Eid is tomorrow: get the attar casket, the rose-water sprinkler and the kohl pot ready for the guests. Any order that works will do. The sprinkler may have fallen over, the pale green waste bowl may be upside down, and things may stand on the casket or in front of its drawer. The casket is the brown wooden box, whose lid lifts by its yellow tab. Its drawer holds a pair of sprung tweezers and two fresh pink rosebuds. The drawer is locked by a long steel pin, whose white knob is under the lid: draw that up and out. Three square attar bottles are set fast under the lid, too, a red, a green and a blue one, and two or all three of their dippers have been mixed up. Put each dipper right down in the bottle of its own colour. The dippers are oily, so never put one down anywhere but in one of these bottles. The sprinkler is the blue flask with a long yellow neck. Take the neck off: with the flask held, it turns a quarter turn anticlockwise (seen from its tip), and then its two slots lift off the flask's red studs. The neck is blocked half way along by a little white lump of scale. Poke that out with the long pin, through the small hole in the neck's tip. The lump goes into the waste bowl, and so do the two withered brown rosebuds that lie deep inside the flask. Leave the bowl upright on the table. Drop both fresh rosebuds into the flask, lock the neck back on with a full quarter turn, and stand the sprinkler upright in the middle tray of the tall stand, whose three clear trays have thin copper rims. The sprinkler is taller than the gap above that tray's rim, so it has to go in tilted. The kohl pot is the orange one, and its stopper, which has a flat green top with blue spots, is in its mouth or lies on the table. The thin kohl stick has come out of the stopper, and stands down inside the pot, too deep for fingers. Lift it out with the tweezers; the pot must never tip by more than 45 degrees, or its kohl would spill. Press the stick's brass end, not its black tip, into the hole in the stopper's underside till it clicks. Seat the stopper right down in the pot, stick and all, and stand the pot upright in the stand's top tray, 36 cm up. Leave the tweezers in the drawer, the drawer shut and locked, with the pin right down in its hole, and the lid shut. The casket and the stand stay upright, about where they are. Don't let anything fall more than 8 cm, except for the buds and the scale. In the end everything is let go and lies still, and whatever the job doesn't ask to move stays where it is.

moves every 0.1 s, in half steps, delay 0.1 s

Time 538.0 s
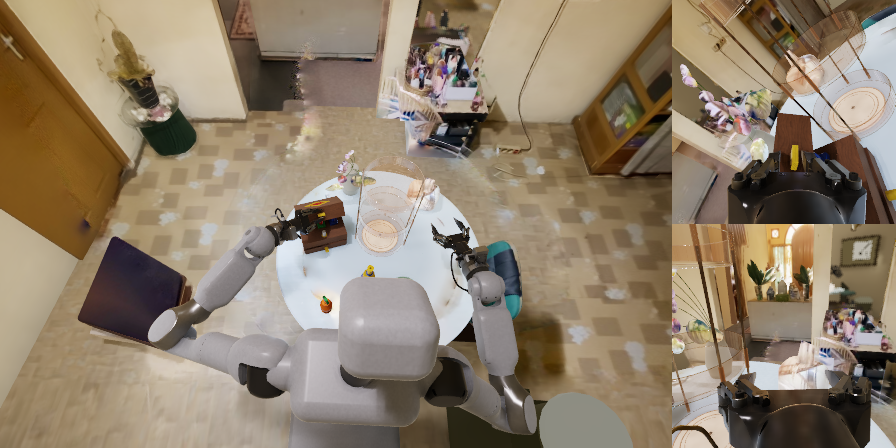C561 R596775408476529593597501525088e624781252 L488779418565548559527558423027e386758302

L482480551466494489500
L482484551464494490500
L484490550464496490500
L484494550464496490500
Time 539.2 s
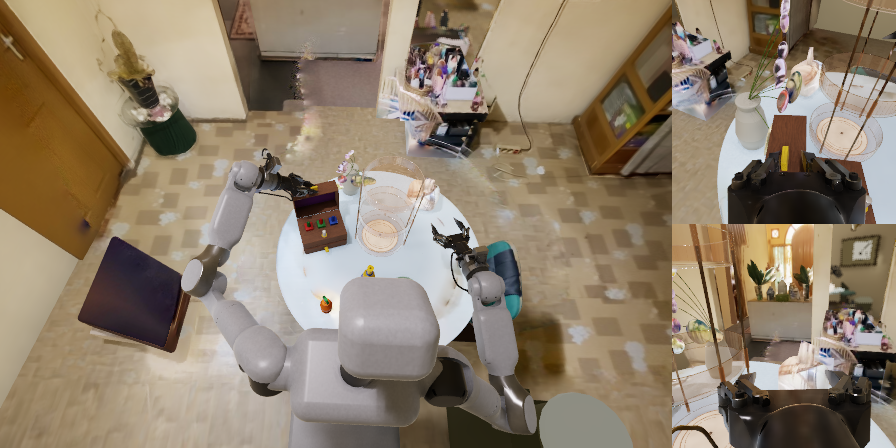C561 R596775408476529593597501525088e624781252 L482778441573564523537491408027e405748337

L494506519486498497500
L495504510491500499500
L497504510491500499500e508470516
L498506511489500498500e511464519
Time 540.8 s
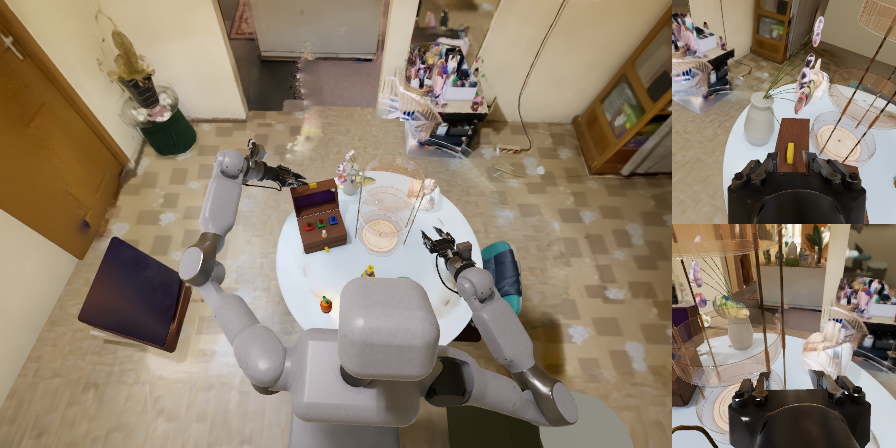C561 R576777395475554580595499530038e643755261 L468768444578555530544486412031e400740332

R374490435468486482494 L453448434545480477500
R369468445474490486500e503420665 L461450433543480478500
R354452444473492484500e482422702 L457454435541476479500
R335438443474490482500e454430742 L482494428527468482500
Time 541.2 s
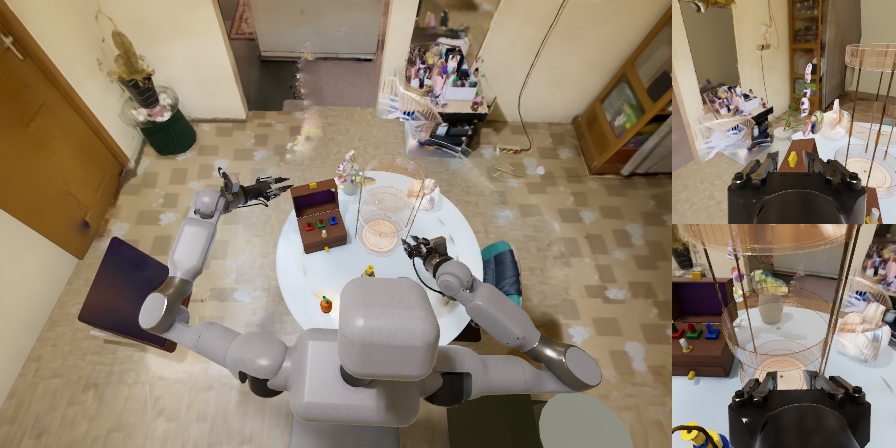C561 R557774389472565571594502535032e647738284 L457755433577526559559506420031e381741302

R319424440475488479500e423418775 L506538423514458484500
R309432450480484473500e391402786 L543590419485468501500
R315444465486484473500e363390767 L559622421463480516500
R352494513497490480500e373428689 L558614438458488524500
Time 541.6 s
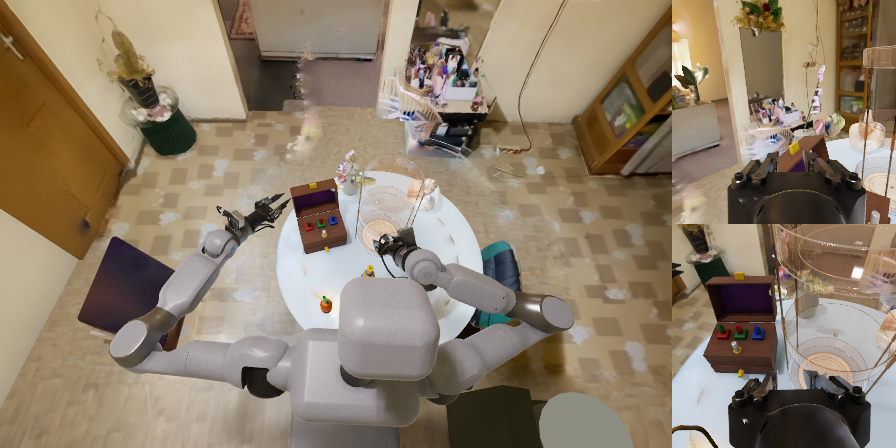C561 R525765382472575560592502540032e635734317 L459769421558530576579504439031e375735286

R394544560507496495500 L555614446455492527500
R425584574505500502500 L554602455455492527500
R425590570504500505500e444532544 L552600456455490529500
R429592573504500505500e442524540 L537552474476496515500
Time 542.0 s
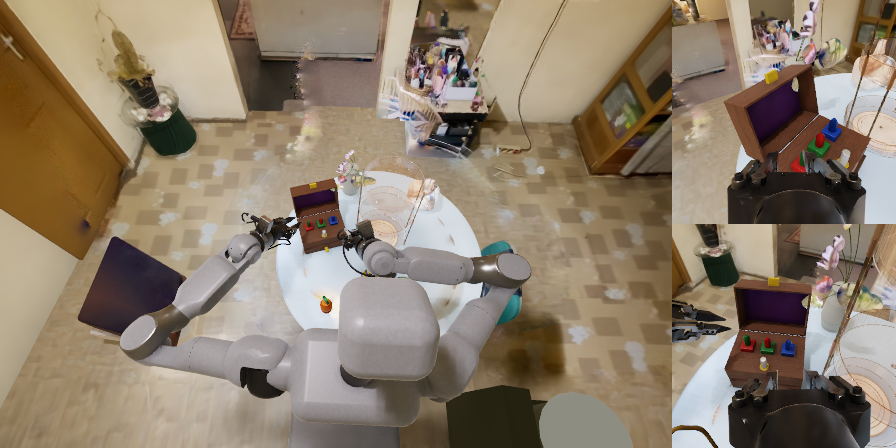C561 R505776395471571564591500542032e616733340 L467795411540566564584501446031e377741292

R431590578508500504500 L523508492495504504500
R431592578508502504500
R429594575506502504500 Le495474504
R461558546 Le494474502
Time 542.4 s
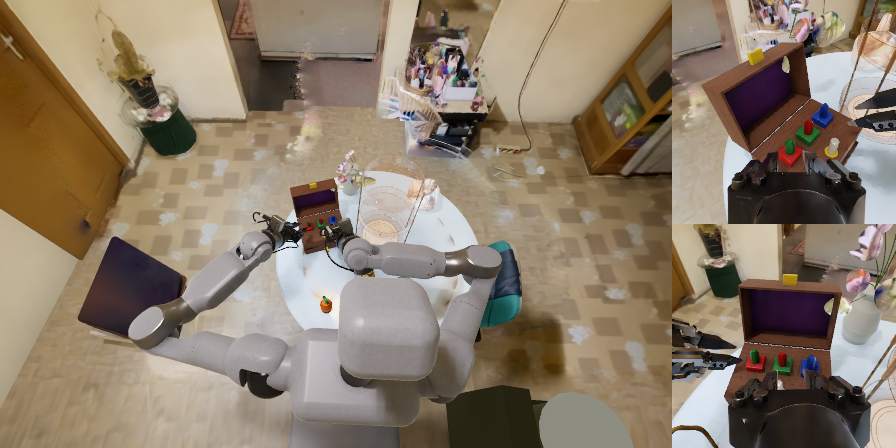C561 R489793411468566568590500543032e605739346 L471796410541567561583500444031e379742297

R495524515 L494502500
hold
hold
hold
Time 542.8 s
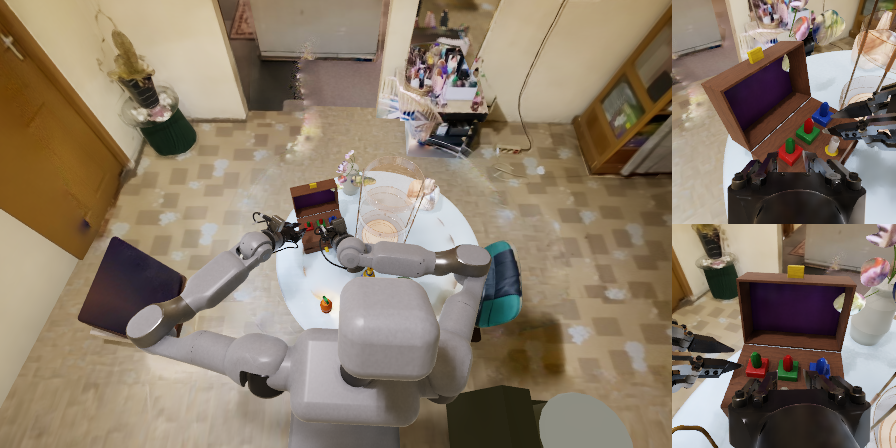C561 R489796413468566568591500542032e601742348 L470796410541568561583501444031e378740297

hold
hold
hold
hold
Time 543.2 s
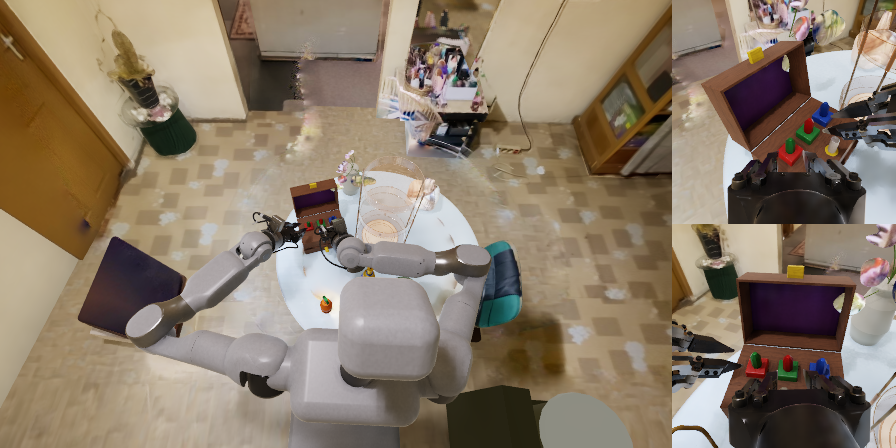C561 R489796413468566568591500542032e601742348 L470796410541568561583501444031e378740298

hold
R493510511 L507510508
R487518522 L512520517
R491516516 L511516513
R495518515 L509514512e504492518
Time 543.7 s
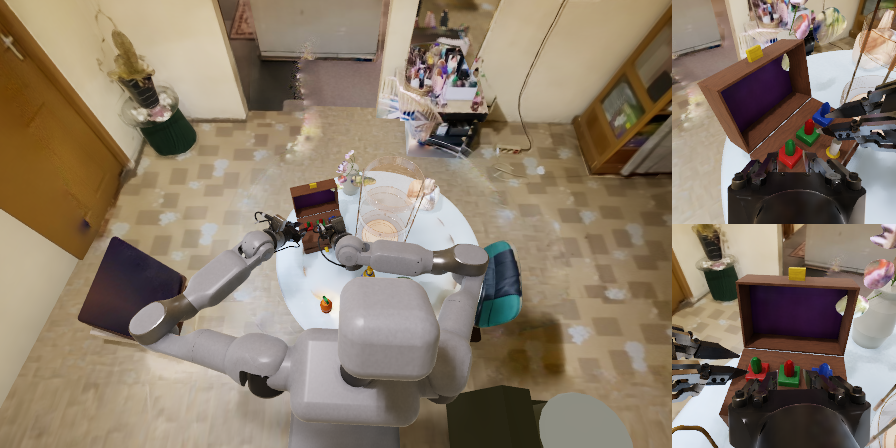C561 R487797416468566568591500542032e599743348 L471798412541568561583500444031e379741300

R493520515 L509514514e503488520
R493522515 L509516514
R496514508 L505510509
R496512506 L505508507
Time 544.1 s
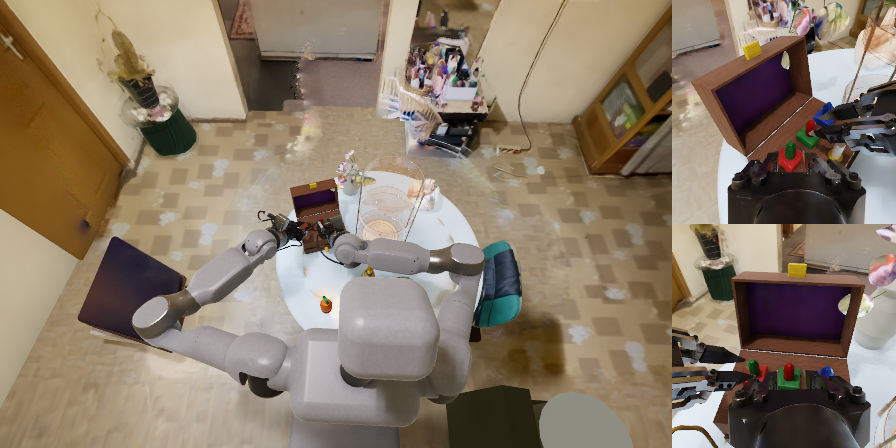C561 R486800419468566568591500542032e598744349 L473801415541568561583500444031e380740303

R494514506 L505508509
R495516508e491494505 L508510510e504486516
R495516508e491492505 L505510509e502482516
R497514510 L505510509
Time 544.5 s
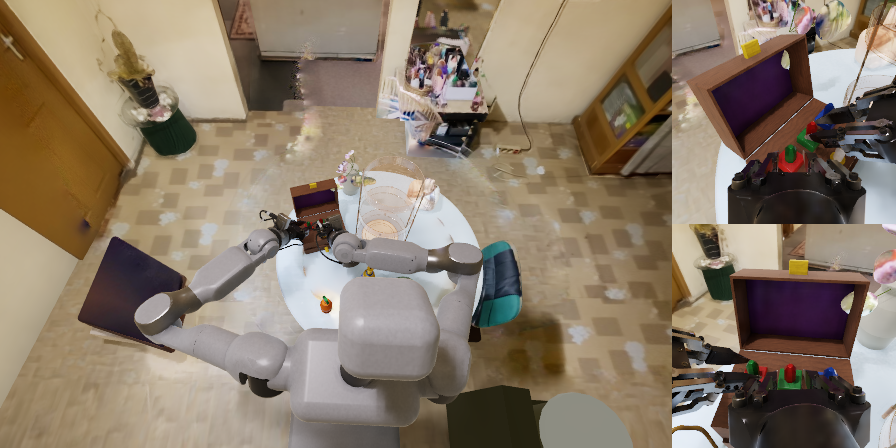C561 R485802420468566568591500542032e597743349 L474802416541568561583501444031e381740305

R498510505 L504506505
R499506503 L503502503
R497504499
hold
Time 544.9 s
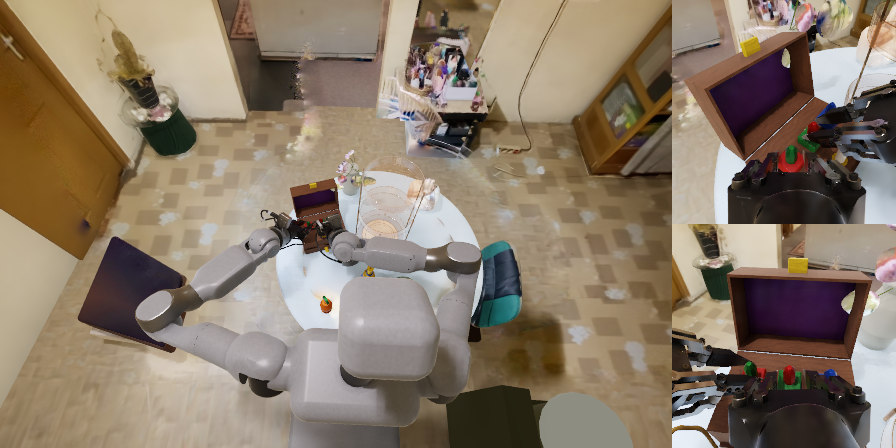C561 R485803421468566568591500542032e596743350 L474803417540568561583501445031e381740306

hold
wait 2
R500502500499500498475 L502500499500500500477
R500500500499500498475 L502500499500500500477
R500500500500500500483 L500500500500500500484
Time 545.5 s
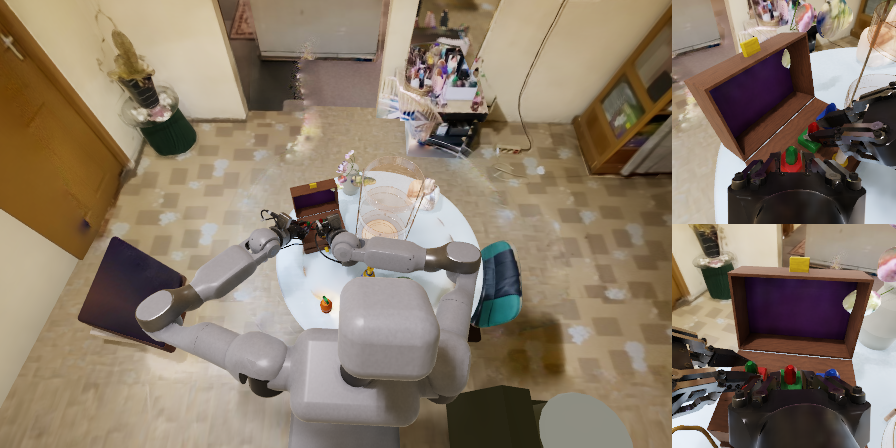C561 R484803421469566568591500542015e596743350 L474803417541568561583501444015e381740306

R500500500500500500493 L500500500500500500493
R500500500500500500493 L500500500500500500493
R502500499500500500493 L500500500500500500494
hold
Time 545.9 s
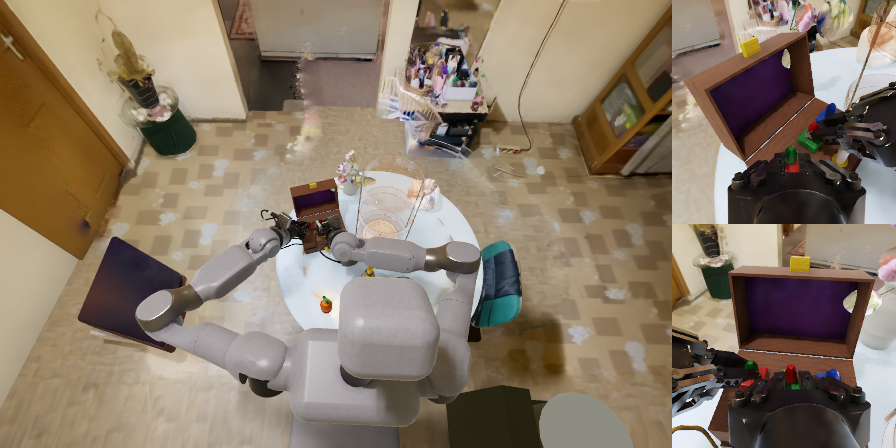C561 R484803421468566568591500542015e595743350 L474803417541568561583501444015e381740306

hold
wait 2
R500482500 L500482500
R500464500 L500464500
R499450503 L501450502
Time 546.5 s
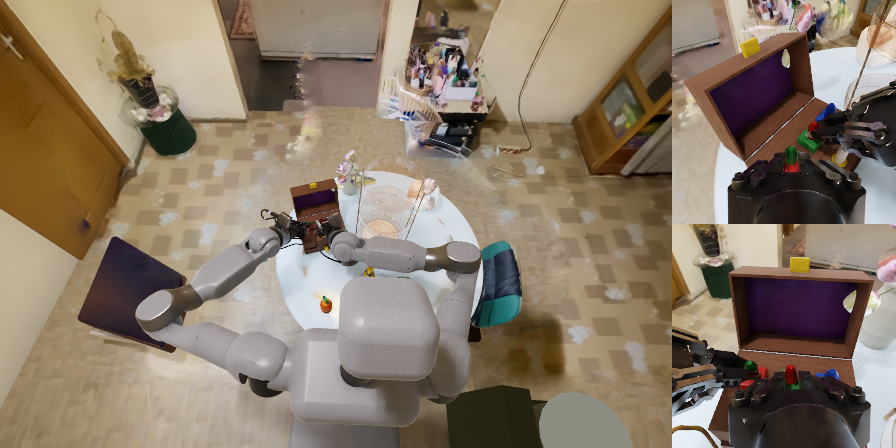C561 R485801421469567568591500542015e596742350 L474801417541568561583500444015e381738306

R499450503 L499448503
R501424502 L496420501503496486490e486462479
R500396500 L492392501508492474490e479454459
R503372503 L480376499512490468490
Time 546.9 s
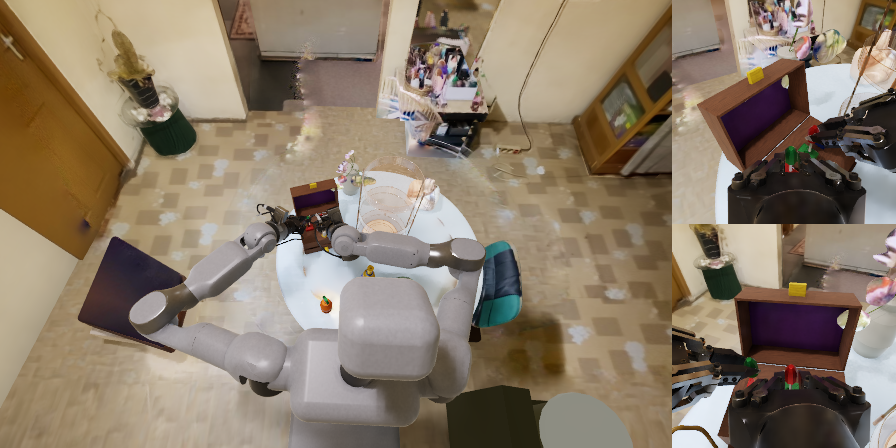C561 R485786421469567568591500542015e597735351 L474785417545563564584493447015e379733302

R511372500 L483378489510492462490
R515370499 L475376479507492472490
R513370500 L470380470505494483490
R520416497e522428490 L496430476503500503490
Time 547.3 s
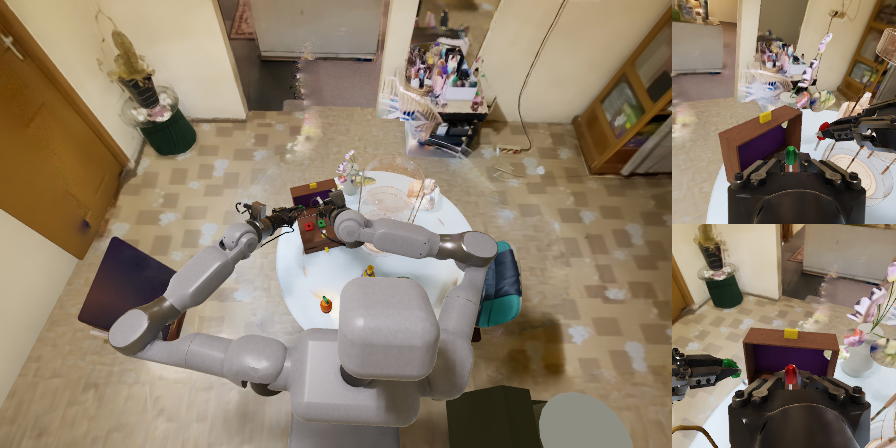C561 R488762420469567567591500542015e600724351 L469762413553550568584478451015e376727293

R529462498e534444483 L517488488500506517490
R530546495 L546552504495508521490
R519598493 L551586524497506522490
R517634488 L559610528493508522490
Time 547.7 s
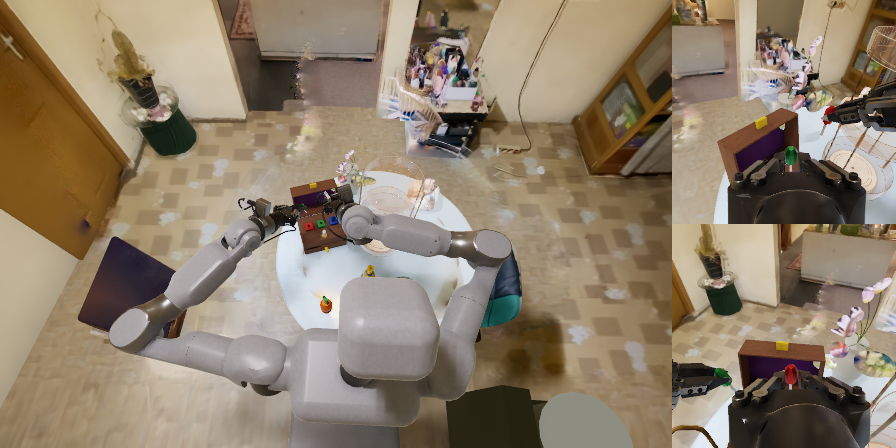C561 R493766420469565569591500542015e604720349 L475767414548557567585490448015e378729298

R517628489 L555616527491506522490
R511576494 L548614527494506519490
R502526495 L544618520494506517490
R496494501 L521576511495502510490e521508539
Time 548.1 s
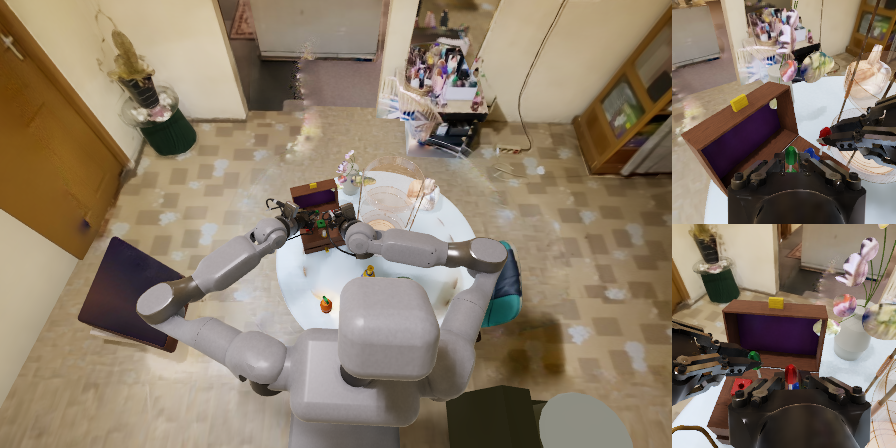C561 R495783418469567568591500542015e607728347 L485790420541566562583500445015e384736313

R498494501e502486499 L507528502e505490515
R498496501e502486499 L495498504
L496498501
hold
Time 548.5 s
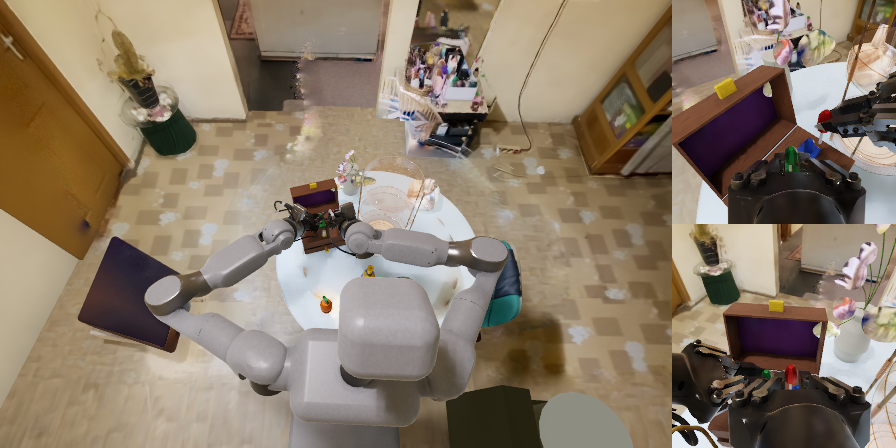C561 R495782419469566568591500542015e607727347 L487793420541567562583501444015e386737317

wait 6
L498506501
L498512501
L499514498
L501518497e499480504
L502518499e501474508
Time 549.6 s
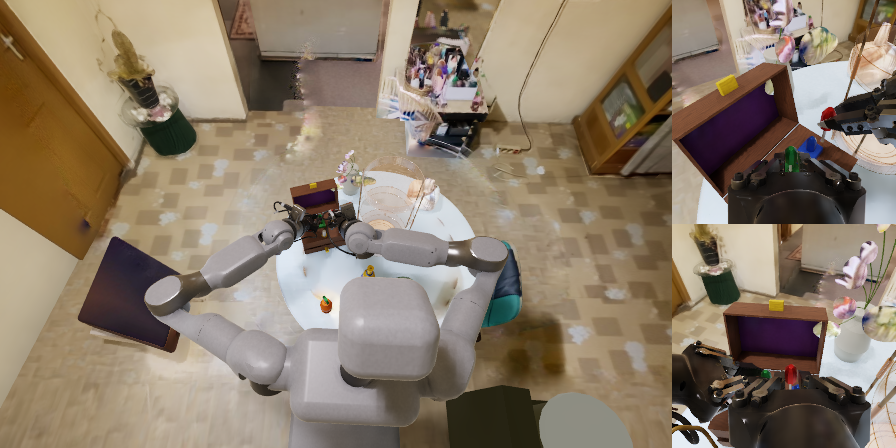C561 R495782419469566568591500542015e606727347 L487796420541567562583501445015e386736317

L498514501
L500512500
L502514499
L502514499
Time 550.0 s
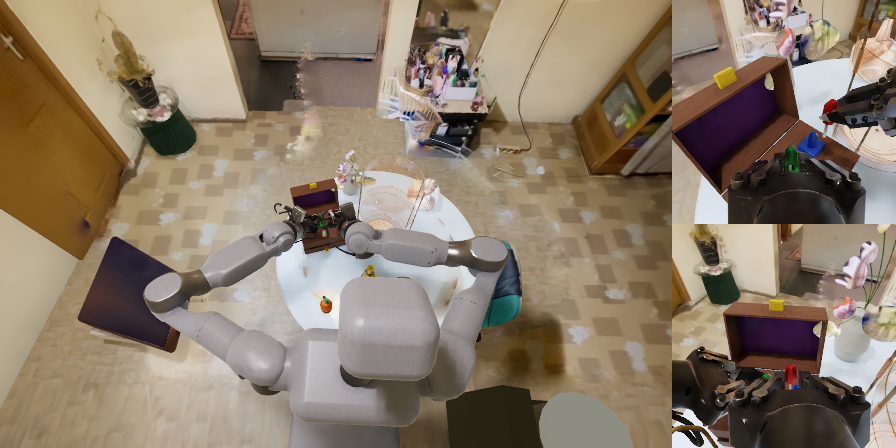C561 R495782419469566568591500542015e606727347 L486798421540567562583501445015e386733318

L501516497e503482508
L502516499e501478508
L502514499
L502514499
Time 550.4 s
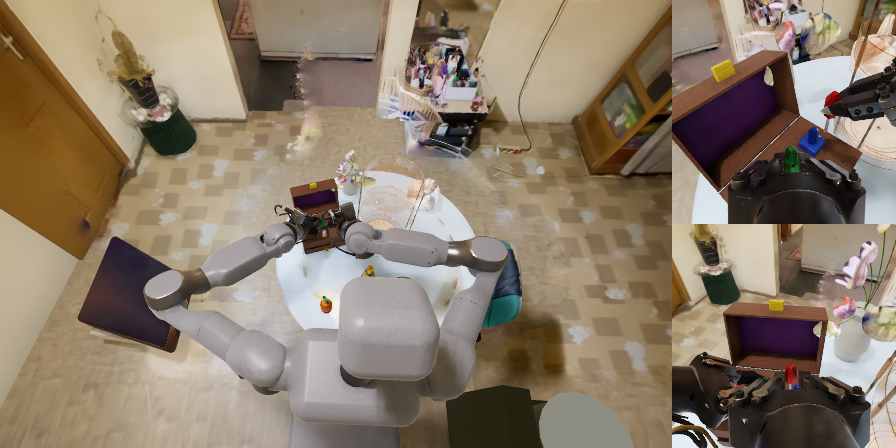C561 R495782419469566568591500542015e606727347 L486801420540567562583501445015e386732319

L502514499
L501514497
L501510497e502490506
L501506497e502488506
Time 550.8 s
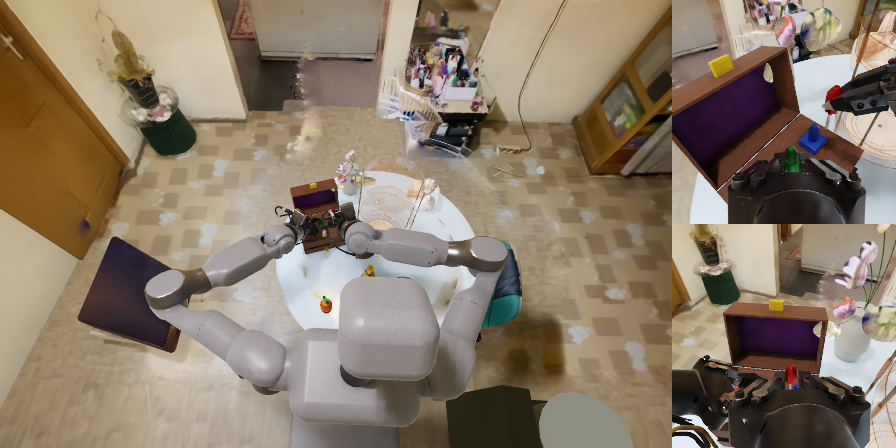C561 R495782419469566568591500542015e606727347 L486803420541567562583501445015e386732319

hold
hold
hold
hold
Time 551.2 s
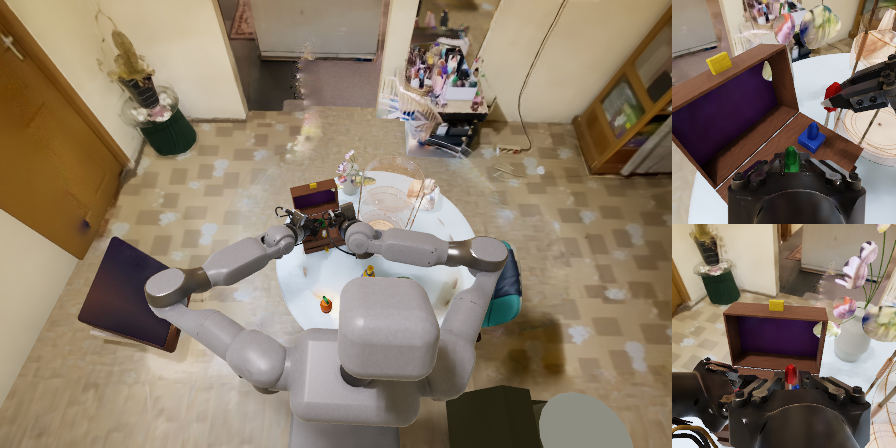C561 R495782419469566568591500542015e606727347 L486803420541567562583501444015e386730320

L500502500500500500518
L500502500500500500518
L500502500500500500515
L502500499500500500505
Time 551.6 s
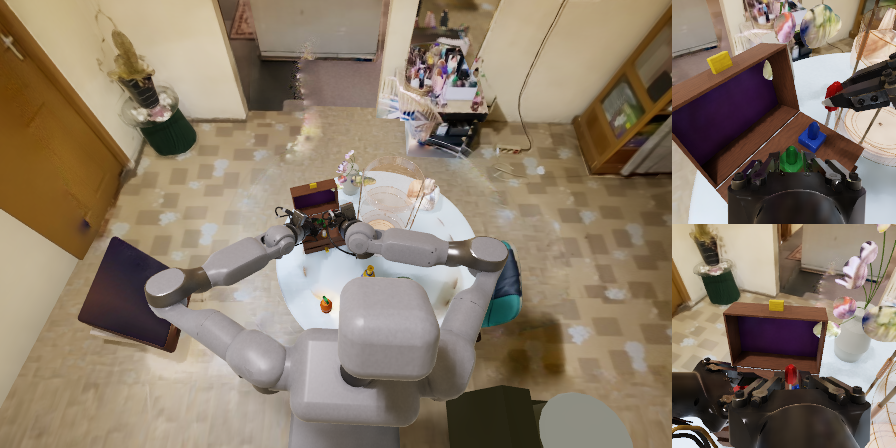C561 R495782419469566568591500542015e606727347 L486803420540567562583501445030e386730320

hold
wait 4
L492488490
L486476479
R472502499 L481460466
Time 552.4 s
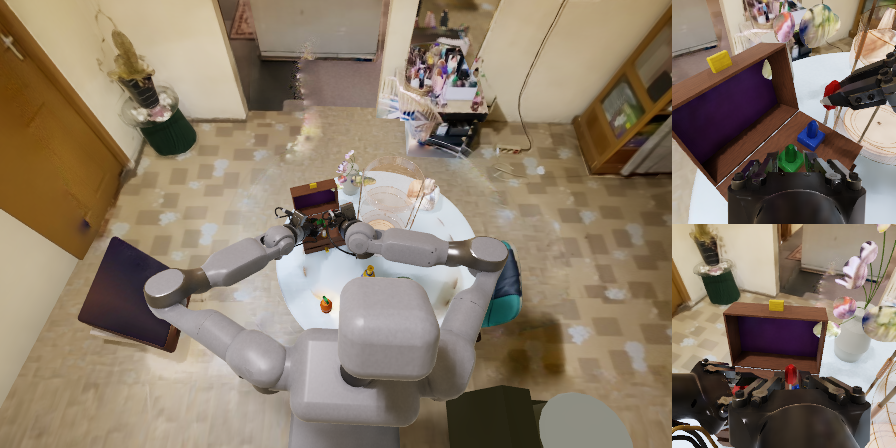C561 R495782419469566568591500542015e604727348 L485802418540568561583501445031e385729317

R444506497 L482446456501502497500
R433508497 L483444453
R439510501 L482468445503504497500
R441508500 L484490433505506496500
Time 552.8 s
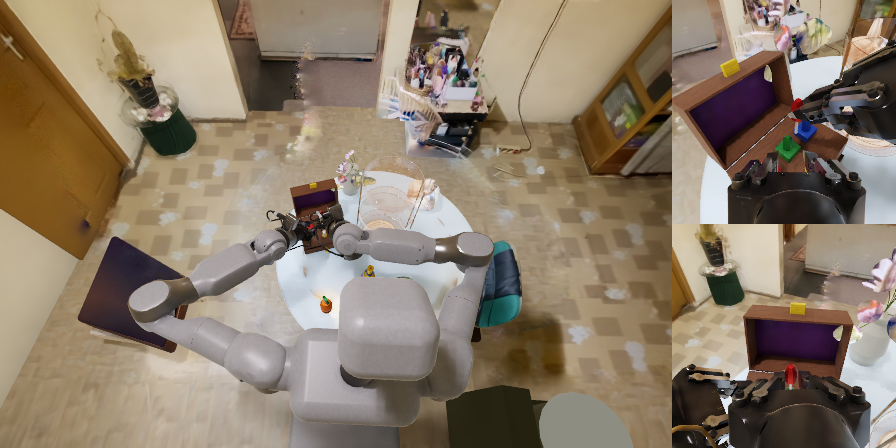C561 R482783418468566568591500542015e596728352 L481793409542566562582500443031e380726307

R444508499 L481506430503506497500
R462506501 L490508448
R484520504 L491518465500504500500
R498530505 L494526472
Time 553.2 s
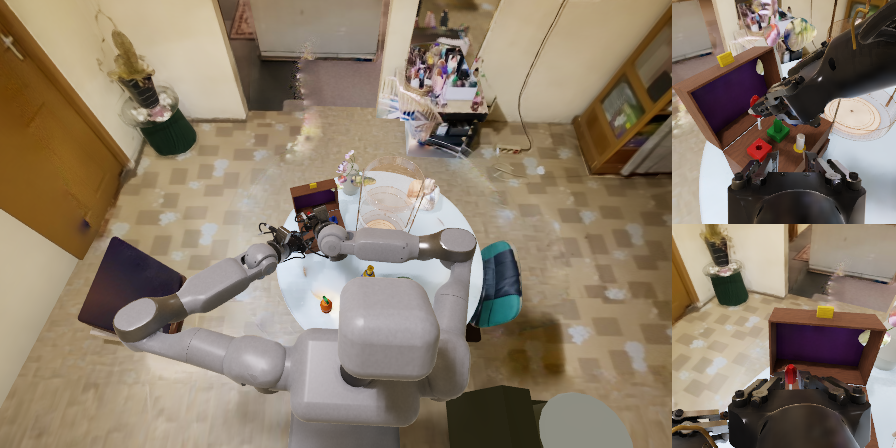C561 R474784417468566568591500542015e587730355 L478794399545564562580500440031e376725296

R498534501 L490534472
R498526501 L496526476500502500500
R498520501 L495520481
R498516501e501520497 L496516484
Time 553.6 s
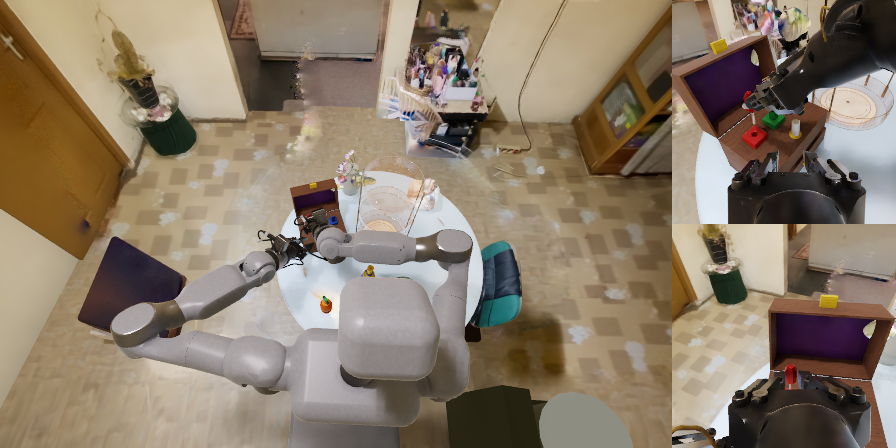C561 R473790417468566568591500542015e586732355 L477799395546564561580501440031e376725293

R498514501e501520497 L497514486498502501500
R500514500 L498514488
R499510503 L496514489
R499512503 L496514489500502500500
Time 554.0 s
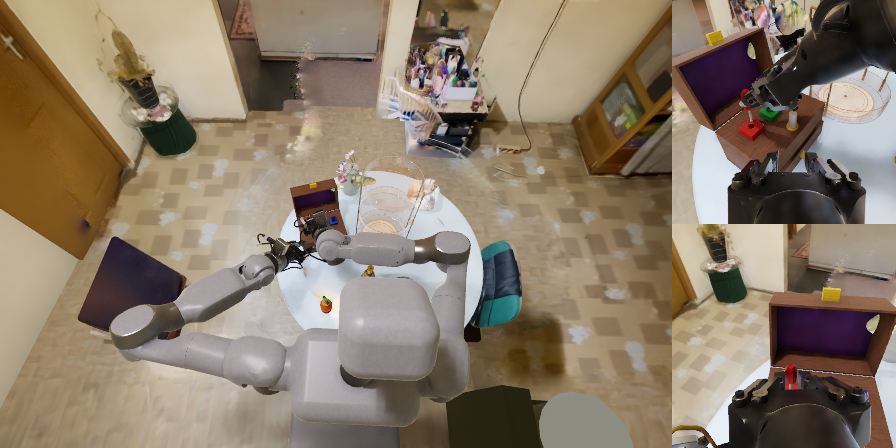C561 R473792417468566568591500542015e586735355 L476801393546565561579501439031e375725292

R501510502 L498508490
R503506501 L498504494
hold
hold
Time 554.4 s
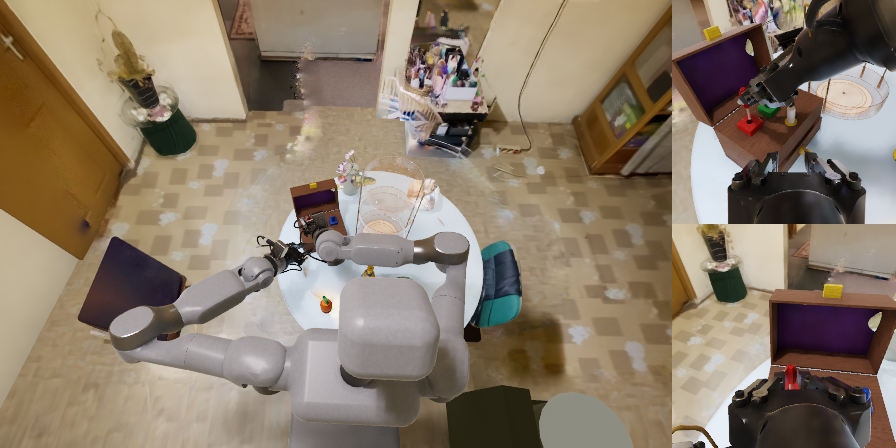C561 R473794417468566568591500542015e585736355 L476802392547565560579501438031e375725291

hold
R501506502
R501512502
R500514500
R500514500
R498514501
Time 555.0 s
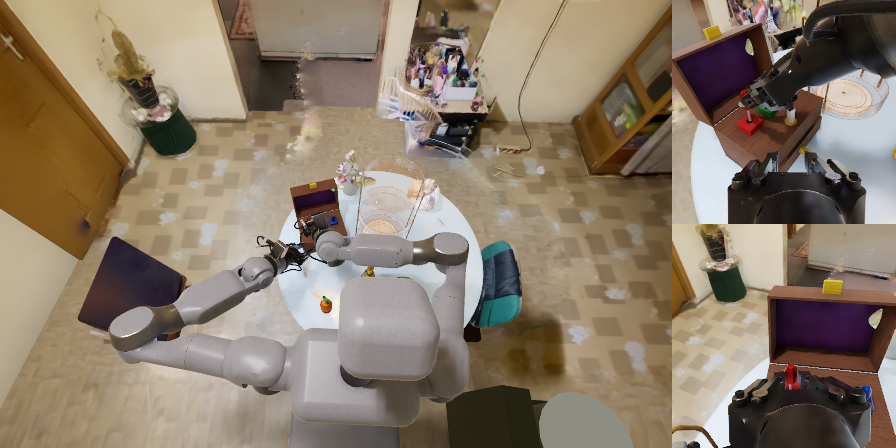C561 R473796417468566568591500542015e585737355 L476802392547565560579501438031e375725291

R500514500
R500512500
R500514500
R500514500
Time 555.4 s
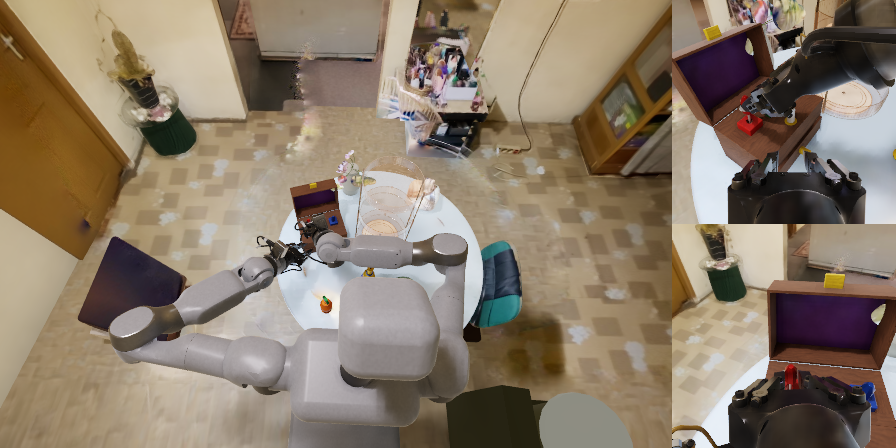C561 R473798418468566568591500542015e585738355 L476802392547565560579501438031e375725291

R497514499e501520496
R497514499e501520496
R499512498
R500510500
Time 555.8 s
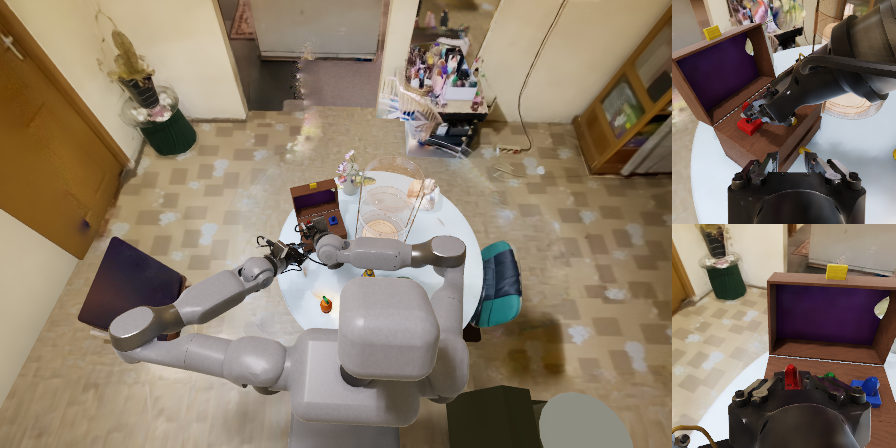C561 R473801417469566568591500542015e585741354 L476802392547565560579501438031e375725291

R500514500
R500514500
R500506500
hold
